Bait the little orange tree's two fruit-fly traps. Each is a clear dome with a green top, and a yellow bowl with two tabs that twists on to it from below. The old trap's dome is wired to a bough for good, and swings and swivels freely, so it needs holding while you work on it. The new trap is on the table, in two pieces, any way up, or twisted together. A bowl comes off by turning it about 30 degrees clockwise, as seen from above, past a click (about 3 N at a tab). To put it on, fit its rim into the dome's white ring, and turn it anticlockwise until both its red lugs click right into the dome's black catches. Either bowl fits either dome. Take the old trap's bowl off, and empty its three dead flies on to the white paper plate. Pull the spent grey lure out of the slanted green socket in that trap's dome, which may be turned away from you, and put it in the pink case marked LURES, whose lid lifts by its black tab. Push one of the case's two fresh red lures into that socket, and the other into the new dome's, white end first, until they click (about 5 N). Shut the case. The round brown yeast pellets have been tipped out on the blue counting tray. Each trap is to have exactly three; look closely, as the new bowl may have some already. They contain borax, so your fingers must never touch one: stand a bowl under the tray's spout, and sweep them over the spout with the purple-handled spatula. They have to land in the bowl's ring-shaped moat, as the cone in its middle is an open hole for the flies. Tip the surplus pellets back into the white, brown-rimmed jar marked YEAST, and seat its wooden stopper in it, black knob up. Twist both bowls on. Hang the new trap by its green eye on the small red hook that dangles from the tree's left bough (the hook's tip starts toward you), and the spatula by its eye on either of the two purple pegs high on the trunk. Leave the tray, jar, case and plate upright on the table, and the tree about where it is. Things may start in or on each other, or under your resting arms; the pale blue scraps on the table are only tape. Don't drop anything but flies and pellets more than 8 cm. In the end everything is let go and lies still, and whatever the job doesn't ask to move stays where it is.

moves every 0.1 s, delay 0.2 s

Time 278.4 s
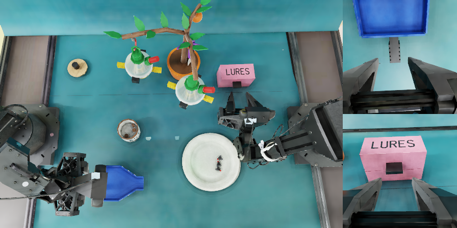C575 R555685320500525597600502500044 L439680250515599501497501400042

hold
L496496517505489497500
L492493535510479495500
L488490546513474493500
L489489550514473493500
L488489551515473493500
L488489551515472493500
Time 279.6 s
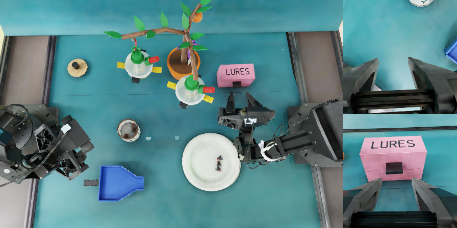C575 R555685320500525597600502500044 L434671282517587546567524430042

L485502552516471494500
L485507551516470494500
L484512551516471494500
L484515551516471494500
L484517550515471495500
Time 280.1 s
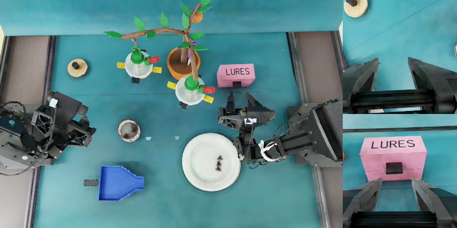C575 R555685320500525597600502500044 L430672303501574568593525472042

L485518549515471494500
L485518548515471494500
L485517547514472494500
L487516546514472494500
L487514541512475495500
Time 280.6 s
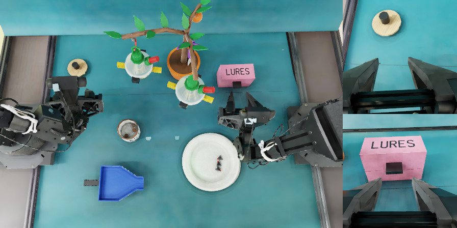C575 R555685320500525597600502500044 L426680324476559577597513521042

L488512535511479496500
L491507525508485497500
L492502517506490498500
L493499508504494499500
L494498504502497501500
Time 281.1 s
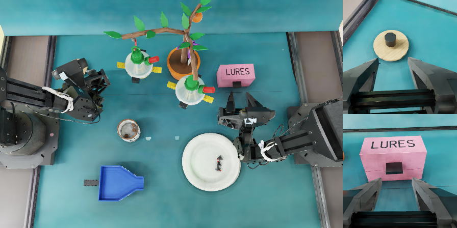C575 R555685320500525597600502500044 L424686338458552575587501549042

L494498502
L494497502
L494497502
L494497502
L495498501
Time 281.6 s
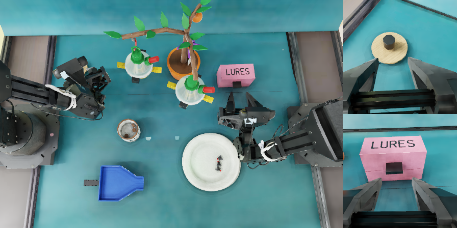C575 R555685320500525597600502500044 L424686339457551574587500550042

L496499500
L497499500
L497499500
L498500500
hold
hold
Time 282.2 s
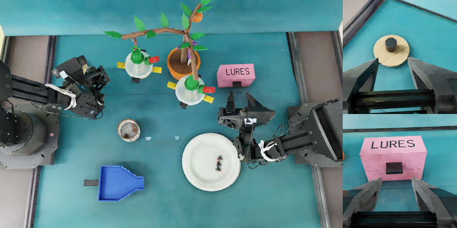C575 R555685320500525597600502500044 L423685339456550574586500551042

hold
L493504507
L488508513
L487509513
L489510512
L492509511501500501500
L491509510
